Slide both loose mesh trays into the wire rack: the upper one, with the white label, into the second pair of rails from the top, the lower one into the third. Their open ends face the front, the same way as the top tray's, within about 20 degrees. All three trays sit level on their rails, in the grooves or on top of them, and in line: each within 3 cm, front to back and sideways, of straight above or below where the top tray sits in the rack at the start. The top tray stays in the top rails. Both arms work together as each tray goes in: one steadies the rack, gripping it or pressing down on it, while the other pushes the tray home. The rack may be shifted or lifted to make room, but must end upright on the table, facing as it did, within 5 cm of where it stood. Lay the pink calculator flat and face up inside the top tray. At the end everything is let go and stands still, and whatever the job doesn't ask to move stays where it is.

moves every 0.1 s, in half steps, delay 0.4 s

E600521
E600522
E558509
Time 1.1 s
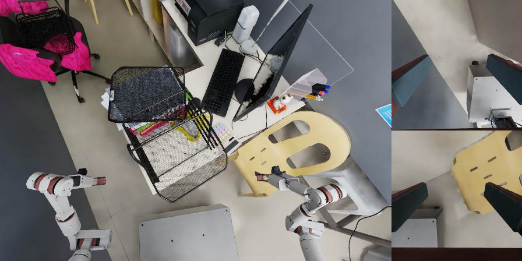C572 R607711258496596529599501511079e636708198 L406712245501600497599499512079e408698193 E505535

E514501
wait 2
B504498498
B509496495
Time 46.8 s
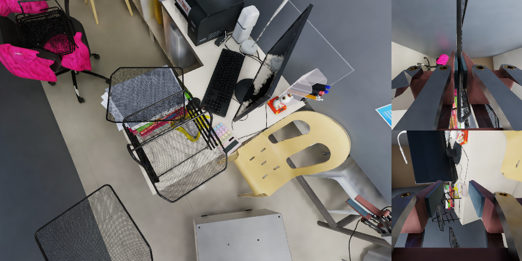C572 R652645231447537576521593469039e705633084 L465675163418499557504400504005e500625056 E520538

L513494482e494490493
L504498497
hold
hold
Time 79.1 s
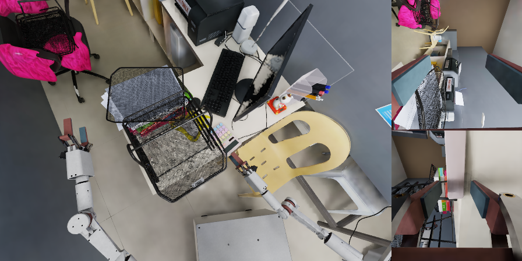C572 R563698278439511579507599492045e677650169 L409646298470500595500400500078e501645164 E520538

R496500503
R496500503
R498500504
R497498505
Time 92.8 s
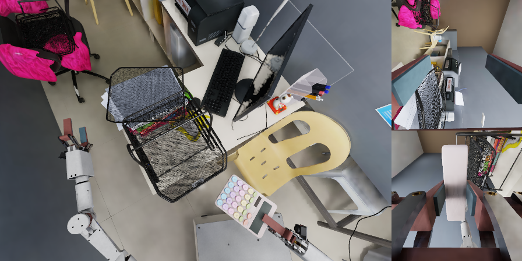C572 R559631224421498562499600502027e700654142 L409646298470500595500400500078e501645164 E520538

R417478525e419476541
R465484508e467488518
R493494501
hold
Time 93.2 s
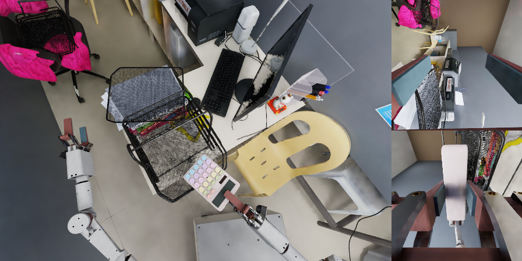C572 R534636239427503568502600497027e676652155 L409646298470500595500400500078e501645164 E520538

hold
hold
R499506502
R496512503
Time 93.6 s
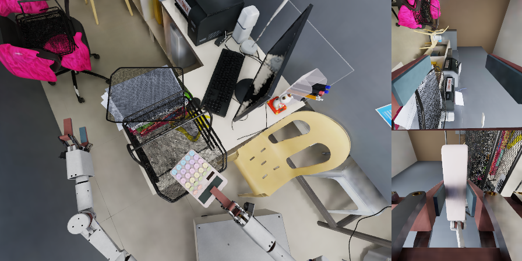C572 R526634241427503569502600498027e667650160 L409646298470500595500400500078e501645164 E520538

R497516505
R498510504
R498508504
R498510504
R498510504
R496508503
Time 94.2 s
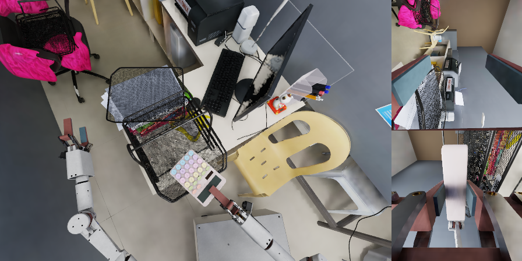C572 R525637241427503568503600499027e667650159 L409646298470500595500400500078e501645164 E520538

R498508504
R499504502
R499504502
R499506502
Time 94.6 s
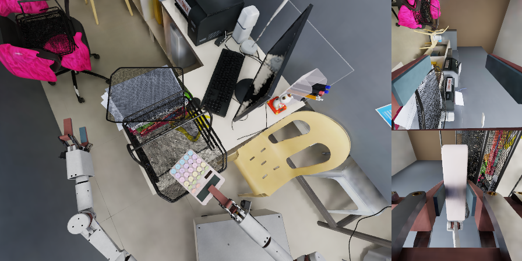C572 R525638242427503568503600499027e667650159 L409646298470500595500400500078e501645164 E520538

R499506502
R499504502
R499504502
R499504502
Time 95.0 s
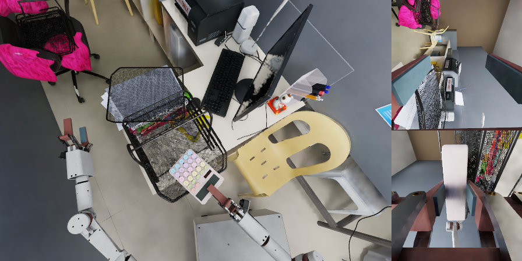C572 R525639242427503568503600499027e666650159 L409646298470500595500400500078e501645164 E520538

hold
R500504500
R500504500
R500506500
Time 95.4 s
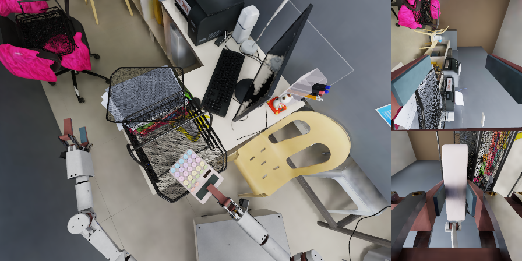C572 R524641243427503568503600499027e666650158 L409646298470500595500400500078e501645164 E520538

hold
R499504502
R499504502
R500504500
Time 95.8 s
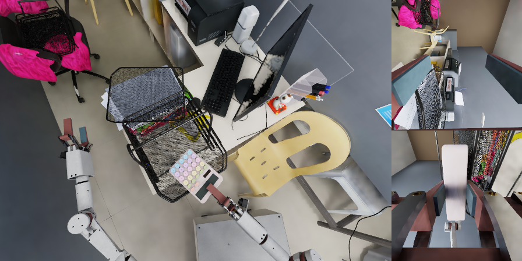C572 R524642243427503568503600499027e666650157 L409646298470500595500400500078e501645164 E520538

R500504500
hold
hold
hold
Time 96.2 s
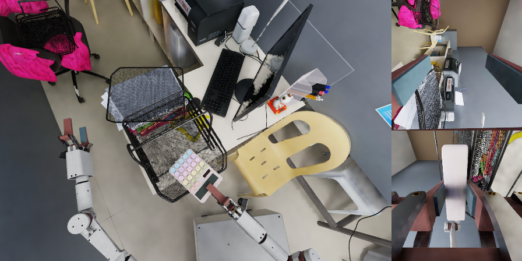C572 R524642243427502568502600499027e666650157 L409646298470500595500400500078e501645164 E520538

hold
R500498500500502500521
R500500500500502500521
R498500499500500500519
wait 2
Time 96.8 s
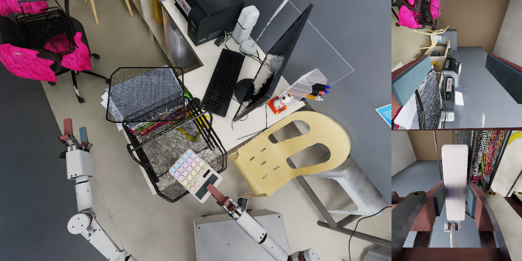C572 R524642243427502569502600499028e665650156 L409646298470500595500400500078e501645164 E520538

hold
hold
R508500493
R515500487
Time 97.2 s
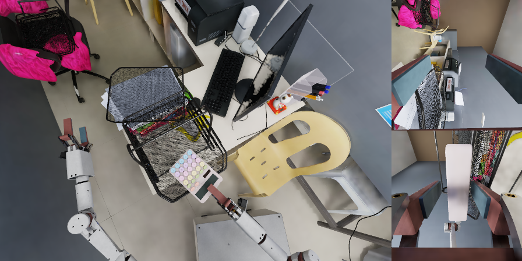C572 R524642243427502569502600499046e665650155 L409646298470500595500400500078e501645164 E520538

R514500489
R512500488
R512500488
R512500488
R509500491
R508502493498500499460
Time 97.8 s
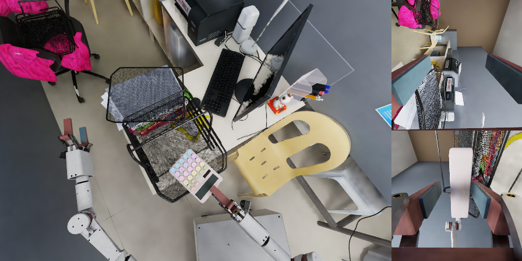C572 R527641241427502569501600499046e667651154 L409646298470500595500400500078e501645164 E520538

R508500493498500499460
R508500493499500497464
R508500493499500497484
R505498494
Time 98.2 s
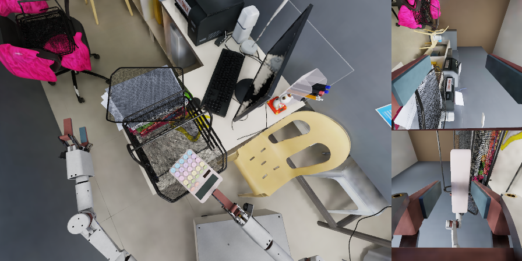C572 R529641239427502569502600499041e669651153 L409646298470500595500400500078e501645164 E520538

R504500495
R504500495495500496500
R503500495493500492500
R500496496494500493500
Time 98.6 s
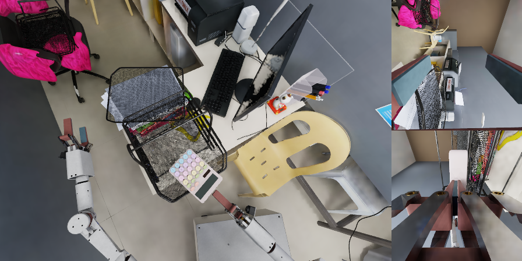C572 R530642237428504569503600498000e671652154 L409646298470500595500400500078e501645164 E520538

R503498495494500493500
R503496495494500493500
R502496496494502495500e490498498
Re490498489
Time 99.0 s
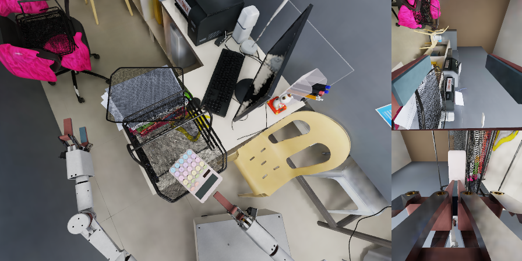C572 R531642236428509569507600494000e672652156 L409646298470500595500400500078e501645164 E520538

R500498496494500495500
R502500496491500491500
R500496496493500492500
R500496496493500492500
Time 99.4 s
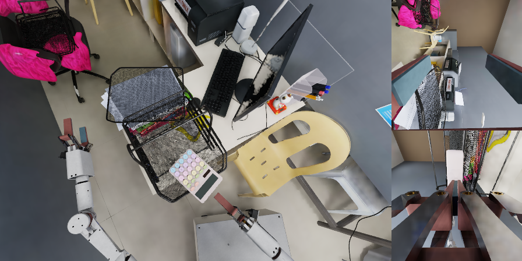C572 R531642235429515569512599490000e672651159 L409646298470500595500400500078e501645164 E520538

R500496496491500491500
R499496497493500492500e483494499
R498494499487500485500e465486512
R500496500477502478500
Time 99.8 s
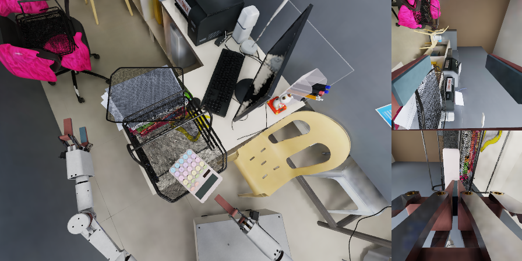C572 R532643234431525567518597483000e669650160 L409646298470500595500400500078e501645164 E520538

R496488503486500487500
R495490502
hold
hold
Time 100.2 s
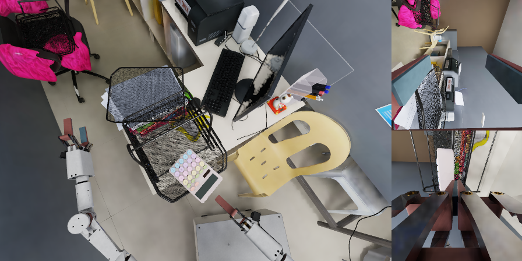C572 R533644234434538565528592474000e665649162 L409646298470500595500400500078e501645164 E520538

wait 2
R497500507
R492502516
R489502519
R487502518e495488533
R485498517e494486537
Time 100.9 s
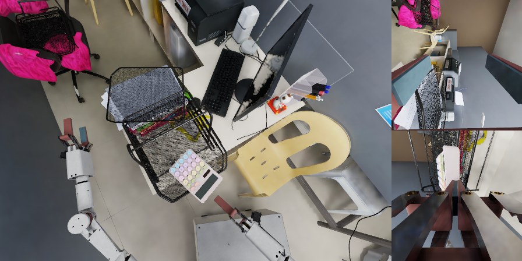C572 R531642234435542563531591471000e661646166 L409646298470500595500400500078e501645164 E520538

R484496519
R483500516
R483500516
R485498517e493486530
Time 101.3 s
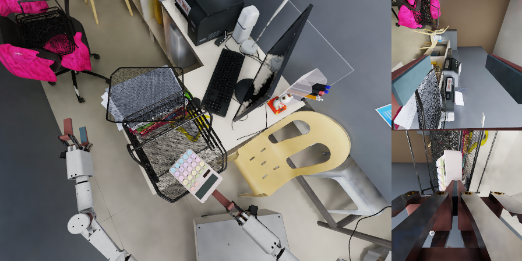C572 R529642239435542564531591471000e659645170 L409646298470500595500400500078e501645164 E520538

R483498516e494484532
R484496519
R483498516
R483498516
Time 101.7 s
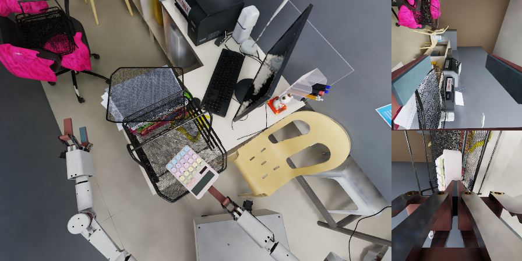C572 R526643242435542563530591470000e657643174 L409646298470500595500400500078e501645164 E520538

R485500517
R485500517e492484527
R483498516e493482530
R485496517
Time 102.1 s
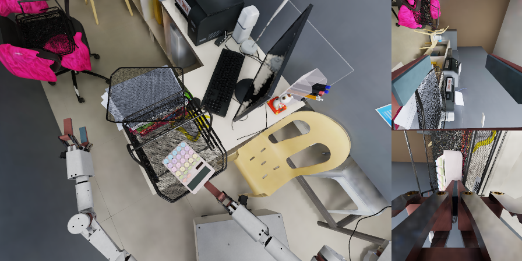C572 R523643245436543564531591471000e656640178 L409646298470500595500400500078e501645164 E520538

R484498515
R488500512
R491498509
R496498505
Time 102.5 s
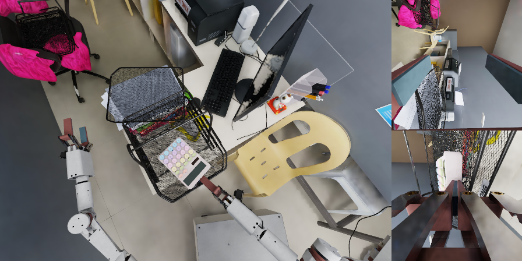C572 R519643249436542564531591471000e653637182 L409646298470500595500400500078e501645164 E520538

Re502494514
R501498498e505494513
R504494497
R509492491
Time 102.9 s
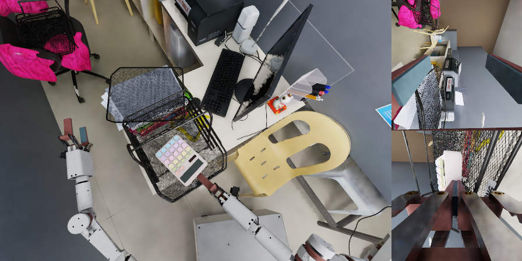C572 R517643251436543564531591471000e652636184 L409646298470500595500400500078e501645164 E520538

R513490486
R513488486
R513488486
R512484488
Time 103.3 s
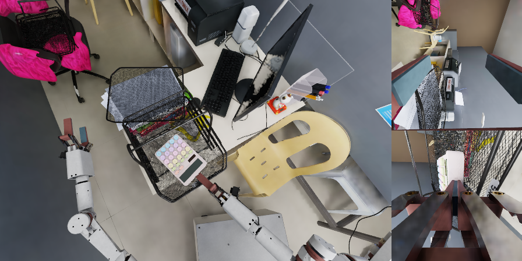C572 R517641250435542564530591471000e652635185 L409646298470500595500400500078e501645164 E520538

R510478489
R509476491
R509476491
R509474491e502492514
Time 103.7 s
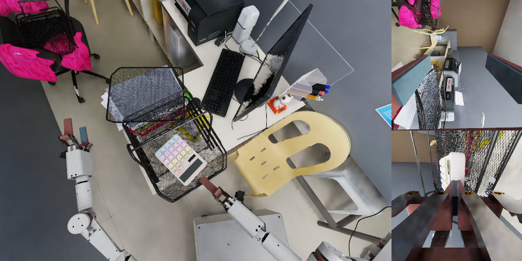C572 R520638247435542564530591471000e654636185 L409646298470500595500400500078e501645164 E520538

R509474491e502492519
R508474493
R508474493
R504484495
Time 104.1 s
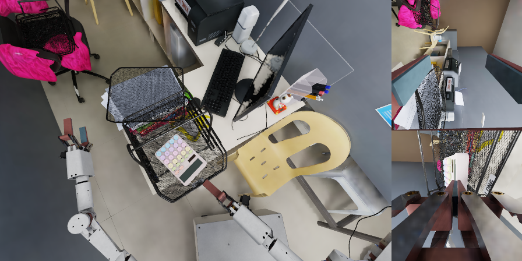C572 R522635245435542563531591471000e654636185 L409646298470500595500400500078e501645164 E520538

R499496497
hold
hold
hold
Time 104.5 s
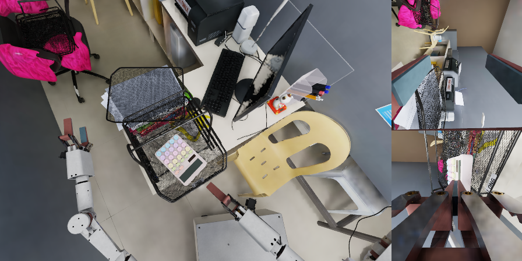C572 R524630243435542563531591471000e654636187 L409646298470500595500400500078e501645164 E520538

hold
R501496498498500504500e501504489
R498488495495496511500e504520464
R503482499492494521500e507536428
R521478512493498530500e512546395
R553482534495506533500e517546371
R593494560497518534500e519540354
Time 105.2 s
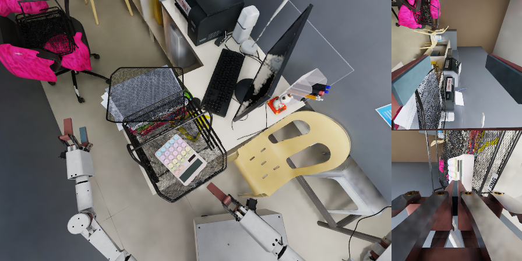C572 R524629243434541563529591471000e655637184 L409646298470500595500400500078e501645164 E520538

R637520580500528529500e519528343
R674546585502536519500e521514344
R697568576502542510500e520502355
R693576554503540504500e518492374
